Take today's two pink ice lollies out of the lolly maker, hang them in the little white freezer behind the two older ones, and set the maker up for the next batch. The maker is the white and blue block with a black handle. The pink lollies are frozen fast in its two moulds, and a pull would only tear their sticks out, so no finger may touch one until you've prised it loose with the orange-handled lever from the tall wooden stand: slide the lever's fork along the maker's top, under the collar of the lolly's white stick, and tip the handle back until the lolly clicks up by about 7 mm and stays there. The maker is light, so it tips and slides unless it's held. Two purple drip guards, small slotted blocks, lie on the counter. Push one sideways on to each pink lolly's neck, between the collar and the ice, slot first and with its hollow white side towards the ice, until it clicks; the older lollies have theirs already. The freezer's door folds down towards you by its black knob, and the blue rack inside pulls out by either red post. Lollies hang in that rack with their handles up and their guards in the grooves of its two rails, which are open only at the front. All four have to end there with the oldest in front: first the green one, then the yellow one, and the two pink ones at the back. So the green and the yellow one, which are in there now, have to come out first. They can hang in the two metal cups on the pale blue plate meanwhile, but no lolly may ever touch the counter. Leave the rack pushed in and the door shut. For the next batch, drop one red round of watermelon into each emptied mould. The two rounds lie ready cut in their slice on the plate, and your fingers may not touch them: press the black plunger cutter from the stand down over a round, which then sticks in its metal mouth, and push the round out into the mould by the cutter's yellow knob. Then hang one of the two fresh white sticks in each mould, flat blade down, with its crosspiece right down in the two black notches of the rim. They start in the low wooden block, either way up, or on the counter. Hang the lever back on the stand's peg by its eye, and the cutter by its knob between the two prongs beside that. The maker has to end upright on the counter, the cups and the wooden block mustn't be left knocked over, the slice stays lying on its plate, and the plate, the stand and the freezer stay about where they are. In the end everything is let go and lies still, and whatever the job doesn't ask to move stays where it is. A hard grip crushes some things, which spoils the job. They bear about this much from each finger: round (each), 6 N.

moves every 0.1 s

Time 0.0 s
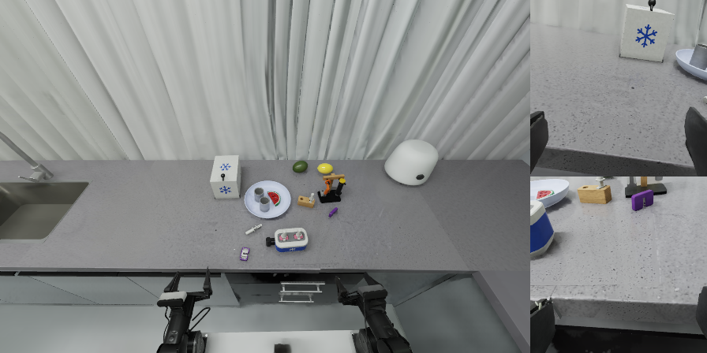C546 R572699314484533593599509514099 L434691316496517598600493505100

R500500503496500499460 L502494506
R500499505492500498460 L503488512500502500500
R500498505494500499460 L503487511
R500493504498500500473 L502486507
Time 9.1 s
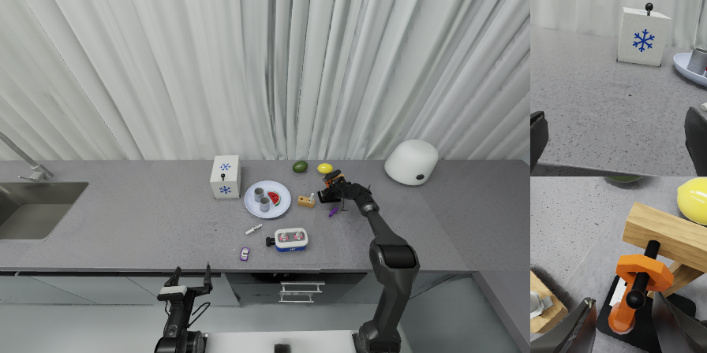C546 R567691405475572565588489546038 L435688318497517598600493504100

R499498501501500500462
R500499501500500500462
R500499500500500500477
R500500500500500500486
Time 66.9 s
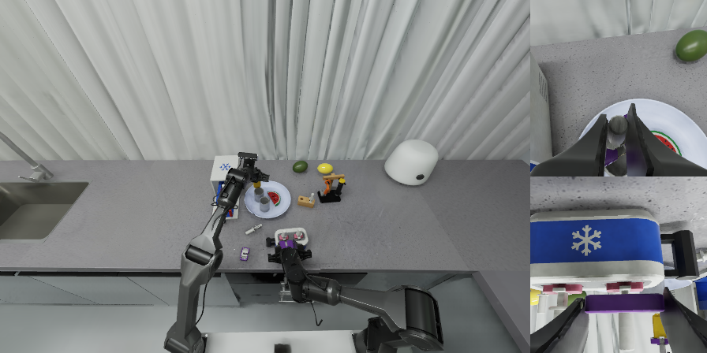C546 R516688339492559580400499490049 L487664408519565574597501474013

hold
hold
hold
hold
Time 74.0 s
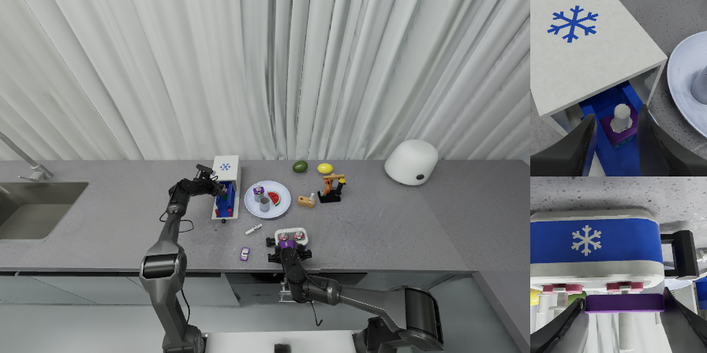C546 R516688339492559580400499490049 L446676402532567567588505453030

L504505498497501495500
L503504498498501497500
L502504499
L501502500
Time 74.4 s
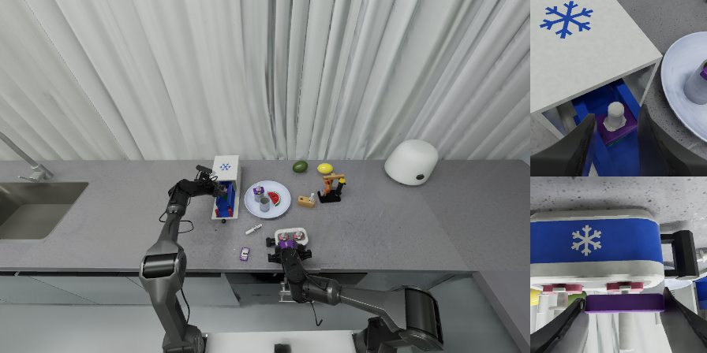C546 R516688339492559580400499490049 L447677401535567566588501452030

hold
hold
hold
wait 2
L502503504500499500500
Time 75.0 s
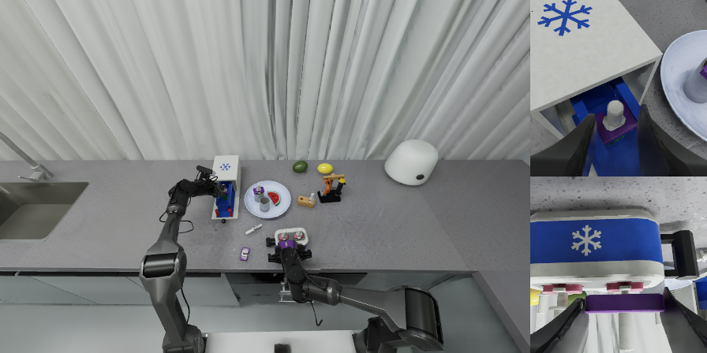C546 R516688339492559580400499490049 L447678401535567565588501452030

L503507507
L504508510
L502505509
L503501509
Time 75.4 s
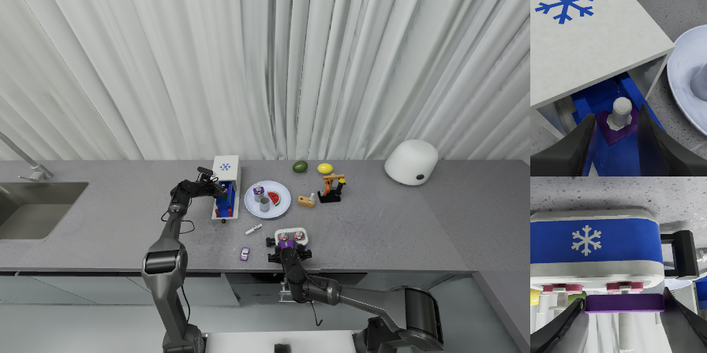C546 R516688339492559580400499490049 L447682403535569564588499452030

L505499508
L506499509
L507500509
L506500508
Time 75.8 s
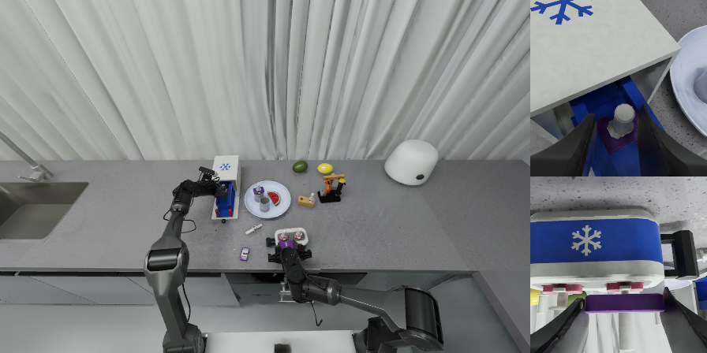C546 R516688339492559580400499490049 L447684405535569564588500452030

L505498506
L503495504
L503493503
L503493503
L503493503
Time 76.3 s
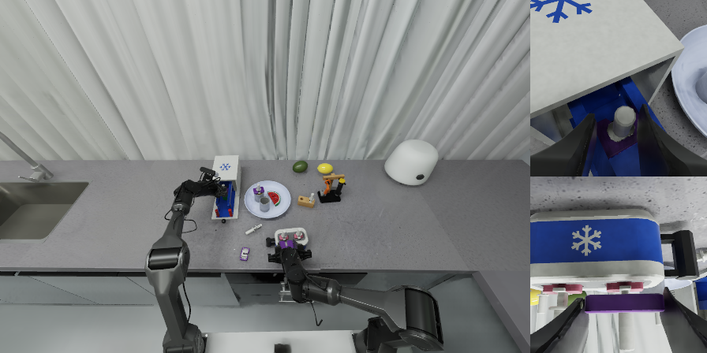C546 R516688339492559580400499490049 L448684405535569564588500452030

L503493503
L502494502501499500470
L501496501500499500470
L500498500500499501485
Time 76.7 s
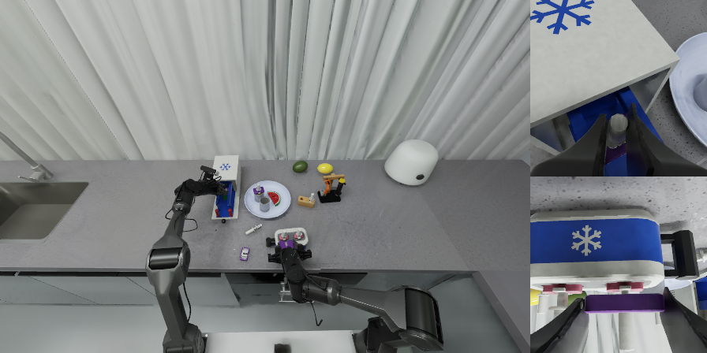C546 R516688339492559580400499490049 L449683406535568565588499453013

L499500500500500501488
L499500500500500501488
L499499500500500500488
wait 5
L500502492502501500490
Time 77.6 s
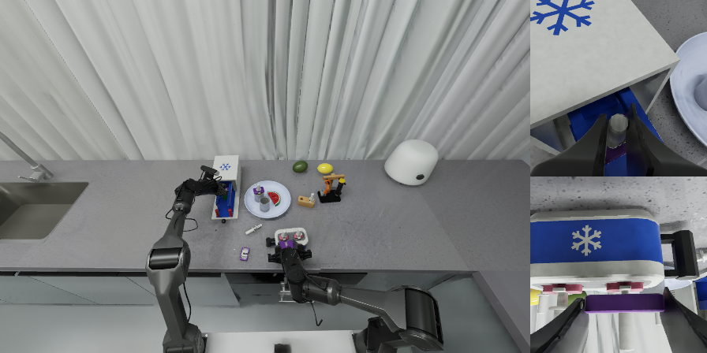C546 R516688339492559580400499490049 L449683406534568565588500453013

L501503484503501499490
L502504474503501499490
L502506467
L501507463
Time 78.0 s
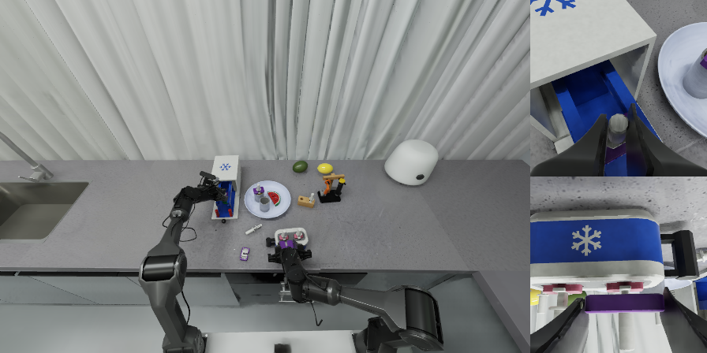C546 R516688339492559580400499490049 L449683398535566567588502453013

L501509461
L502510461
L502511461
L501495469
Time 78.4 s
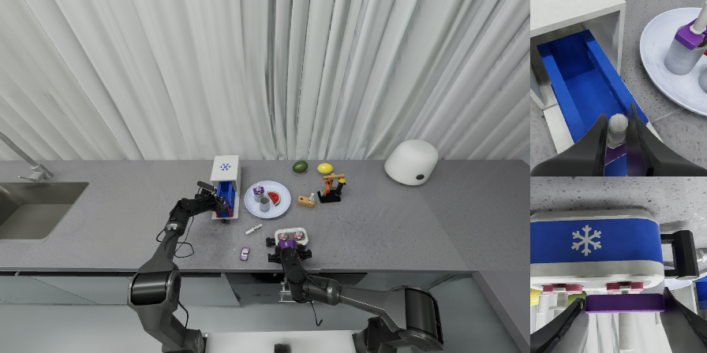C546 R516688339492559580400499490049 L450683386535565568588503452013

L500478477497501499490
L506459484496500499490
L512441488497499499490
L524454489497497500490
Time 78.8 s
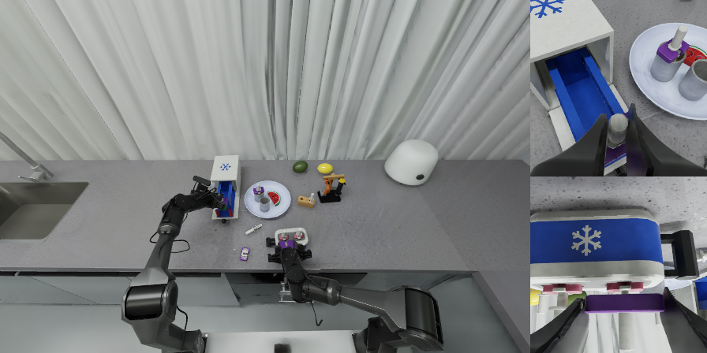C546 R516688339492559580400499490049 L451668382534565568588502453013

L535477487494496501490
L533495489494496501490
L534501496495495501490
L536502503497494501490
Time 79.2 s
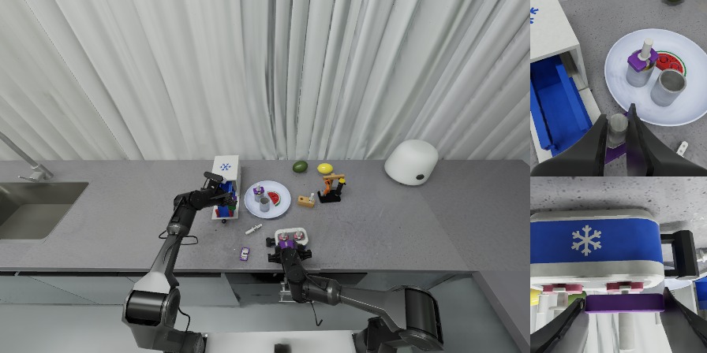C546 R516688339492559580400499490049 L464663378531569565590500457013

L536501506498494501490
L536505514499493501490
L535509521500493501490
L535510525501493501490
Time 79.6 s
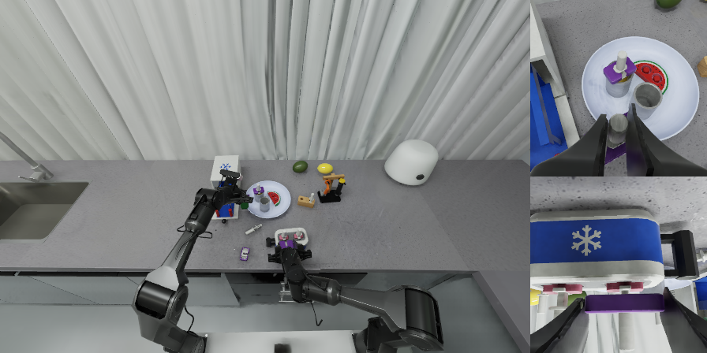C546 R516688339492559580400499490049 L475662379528570565592499462013

L533510527503494501490
L530507527505494501490
L525505525506495501490
L520503523506496501490
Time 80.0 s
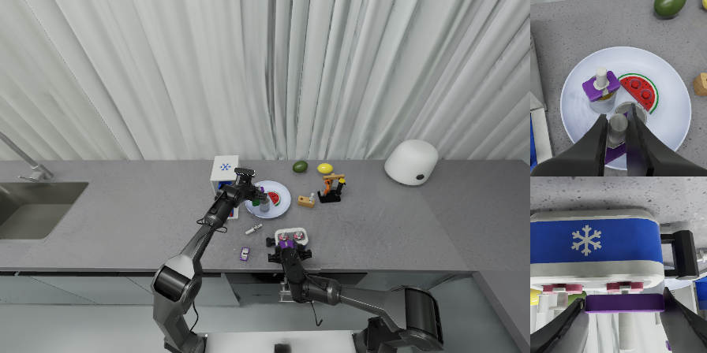C546 R516688339492559580400499490049 L487666386524570567595498468013

L513500518505497501490
L510498517506498501490
L508497516506498502490
L507497515506498502490
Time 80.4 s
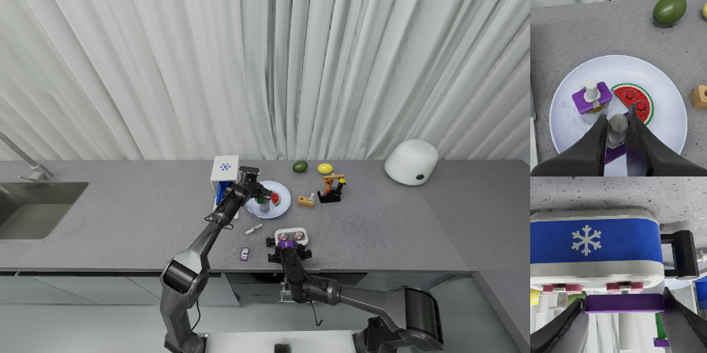C546 R516688339492559580400499490049 L491667390523569568596497471013

L506497515506498502490
L505497514506499502490
L505497513506499502490
L505496513506499502490
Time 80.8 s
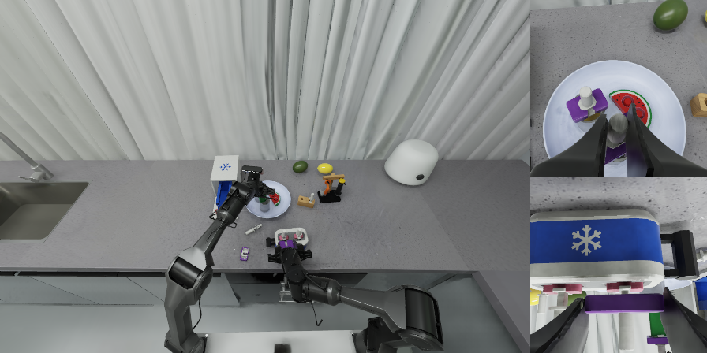C546 R516688339492559580400499490049 L493668392522569569596497473013

L504495512506499502490
L501494510506500503490
L499494507505500503490
L499494506505500503490
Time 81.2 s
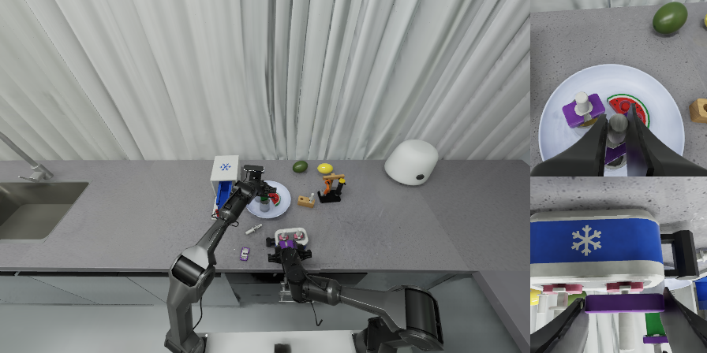C546 R516688339492559580400499490049 L494668393522568570596496474013

L498494506505500503490
L498495506505501503490
L498496505504501503490
L499497504503501502490
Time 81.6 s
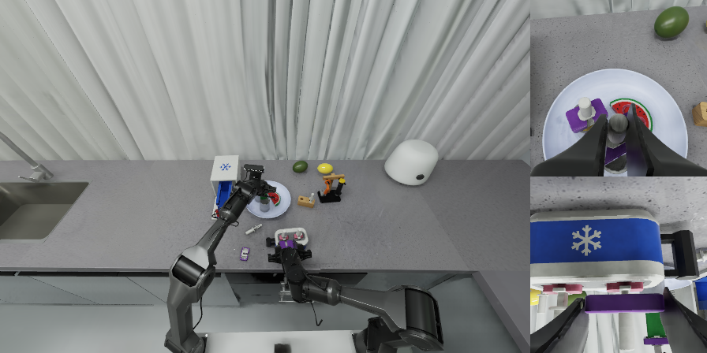C546 R516688339492559580400499490049 L494667394521566572596499474013

L500498502
L500498501
hold
hold
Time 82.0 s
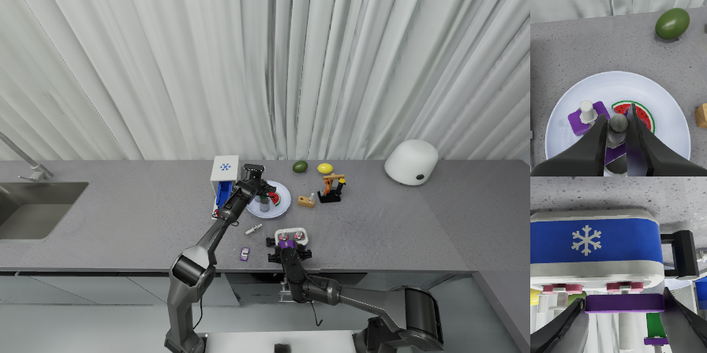C546 R516688339492559580400499490049 L494666395520566572596500473013

hold
hold
L503504497
L506508493
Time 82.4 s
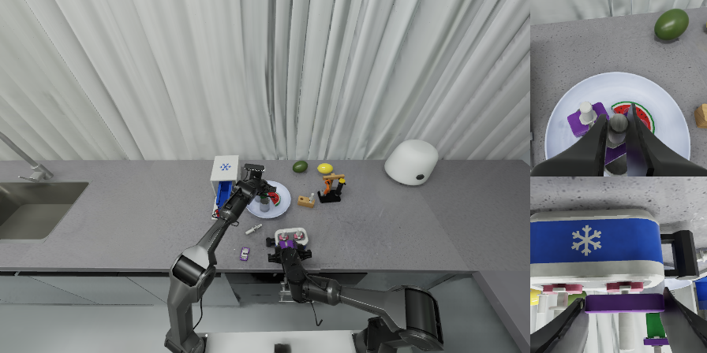C546 R516688339492559580400499490049 L494667395520566573596501472013

L505508494
L502505495
L499507497
L498513498
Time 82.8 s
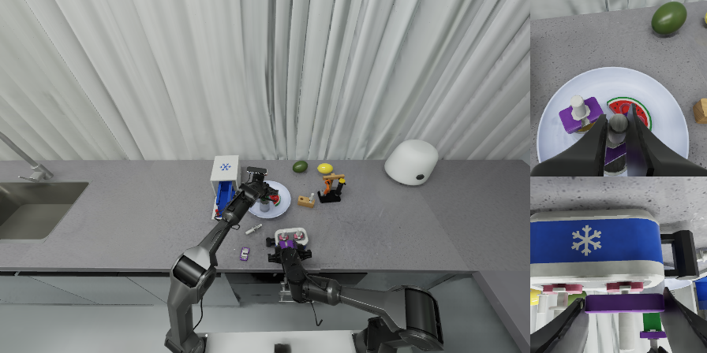C546 R516688339492559580400499490049 L496669394521566572596501472013

L498520498
L498522498
L499517498
L499513498
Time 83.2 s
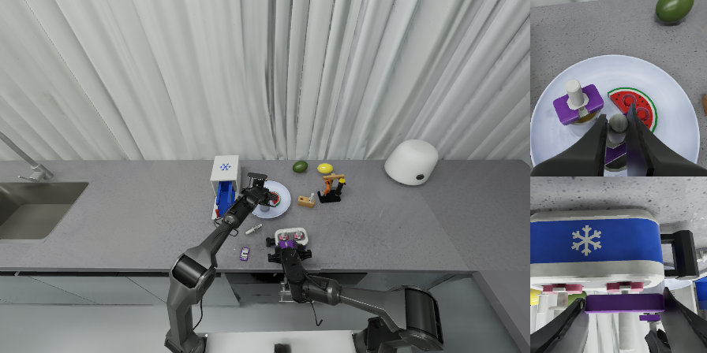C546 R516688339492559580400499490049 L496678394520566572596501472013

L499510498
L499509497
L498508497
L498508497
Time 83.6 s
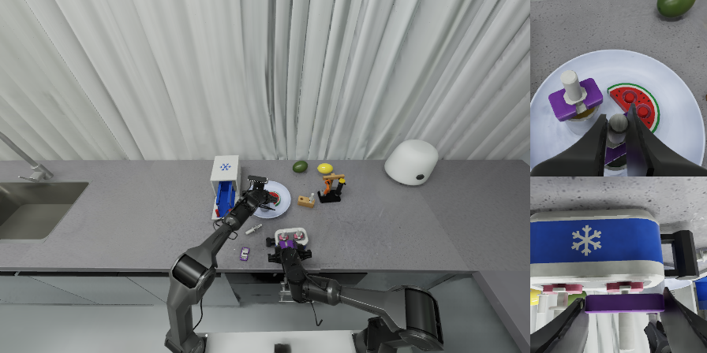C546 R516688339492559580400499490049 L496681394520566573596501472013

L498508498
L498507498
L498505498
L498503497
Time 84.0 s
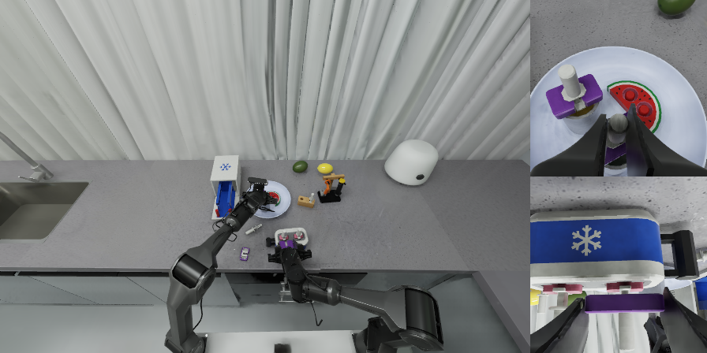C546 R516688339492559580400499490049 L496683394521565573596501472013

L498502497
L498501497
L498501497
L498501497
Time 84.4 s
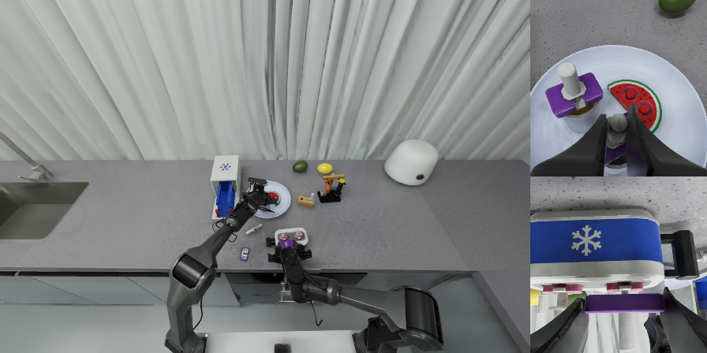C546 R516688339492559580400499490049 L496683394520565573596501472013

L498500498
L499499498
hold
hold
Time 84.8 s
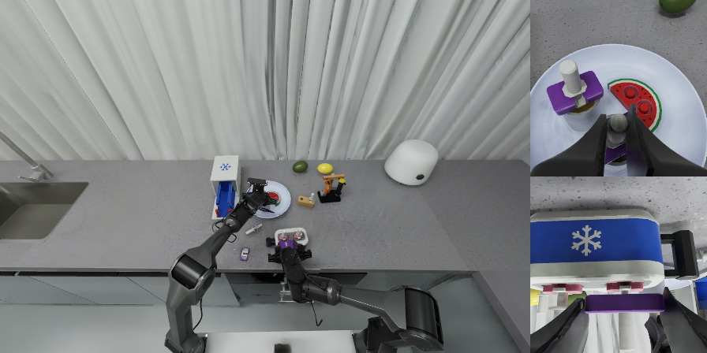C546 R516688339492559580400499490049 L495683393520565573596500473013

hold
hold
hold
L499501500500500500518
L500502500500500500518
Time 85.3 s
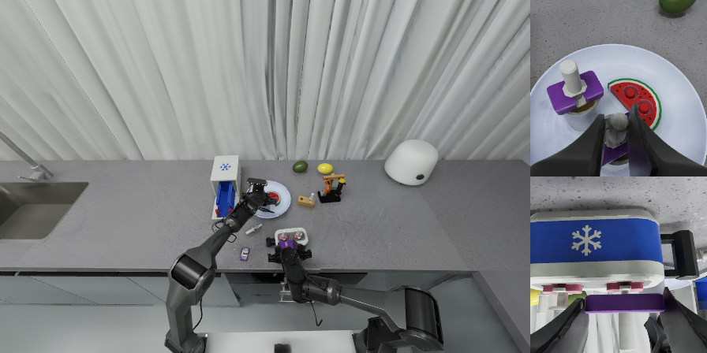C546 R516688339492559580400499490049 L495683393520565573596500473022

L500501500500500500514
hold
hold
hold
L498496493
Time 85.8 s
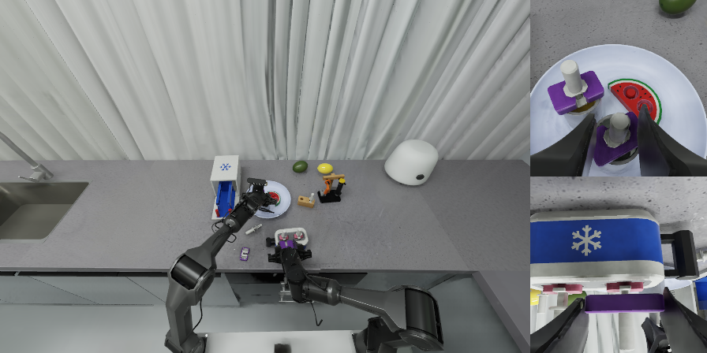C546 R516688339492559580400499490049 L495683393520565573596500473030

L495490485
L494488474498506503500
L493489466495512507500
L495498465493517510520
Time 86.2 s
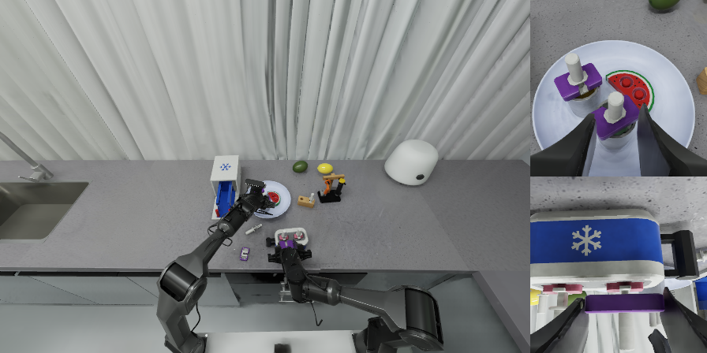C546 R516688339492559580400499490049 L494678385524567571594504465035

L496507466491520510520
L497513469492522509510
L496516471492523508500
L498516471493523506500
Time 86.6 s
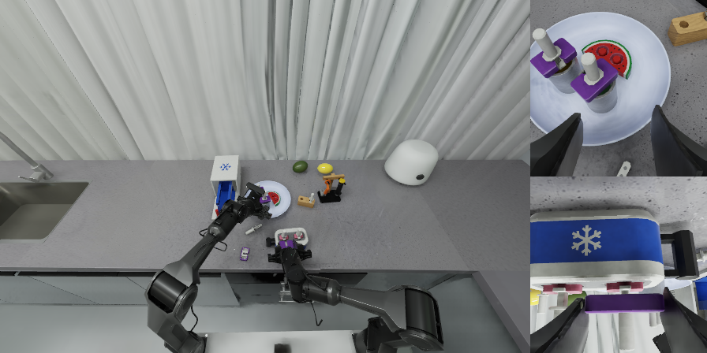C546 R516688339492559580400499490049 L493678376532573561583509445049

L499516471493524504500
L500518470493524501500
L500519470493525500500
L502521469493525497500
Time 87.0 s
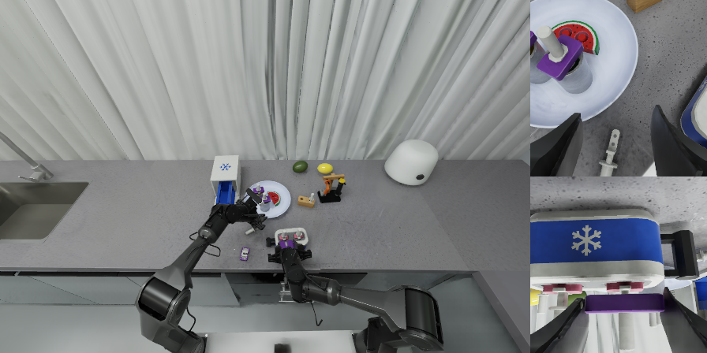C546 R516688339492559580400499490049 L491681367542577548565511425049

L503522468494525496500
L504523466494525493500
L505524465494525490500
L507523466494522488500
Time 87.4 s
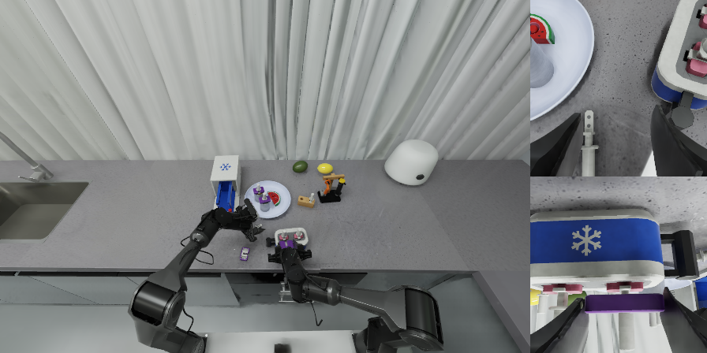C546 R516688339492559580400499490049 L490688357556576533541509409049

L508520469494519486500
L509515473494515486500
L510510478493511487500
L511507480493509487500
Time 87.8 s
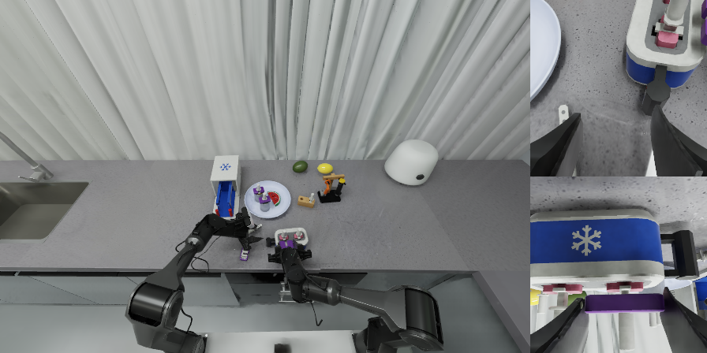C546 R516688339492559580400499490049 L489692352564572527529509405049

L512505480493507487500
L512505480493507487500
L513504480492506488500
L513504481492506488500
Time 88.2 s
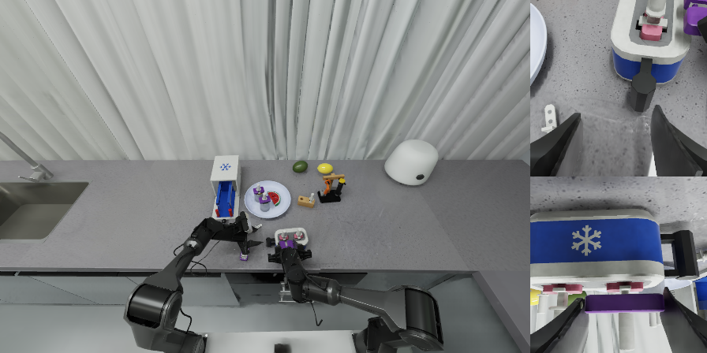C546 R516688339492559580400499490049 L489694349568569525525510404049

L513503481491506487500
L513503481491506487500
L513500483491505488500
L513499486491504489500
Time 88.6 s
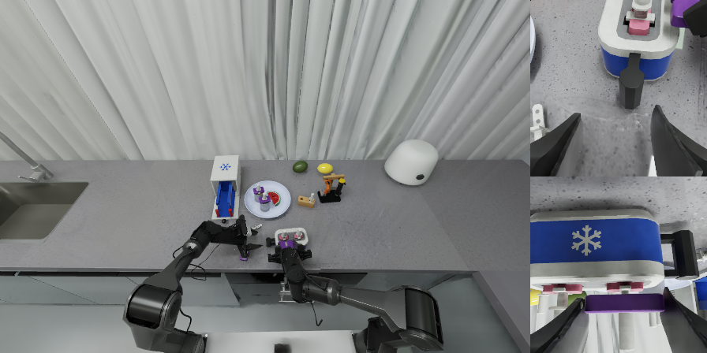C546 R516688339492559580400499490049 L489696347570567523523510403049

L512497488491504489500
L512497488491504489500
L512498488490504489500
L513498487490503490500
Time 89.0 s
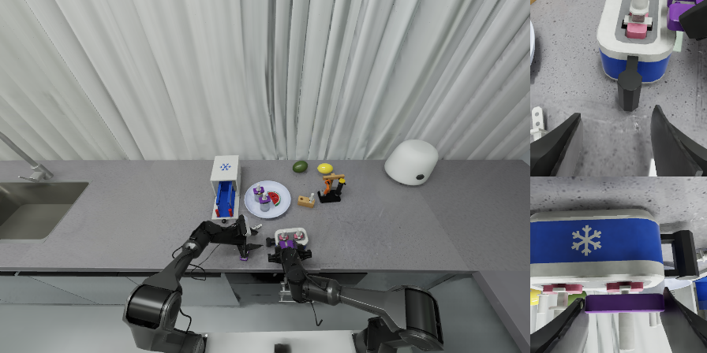C546 R516688339492559580400499490049 L490695347572565522522509403049

L512499489491503491500
L509500491493502493500
L507500493495502495500
L504499495497502497500
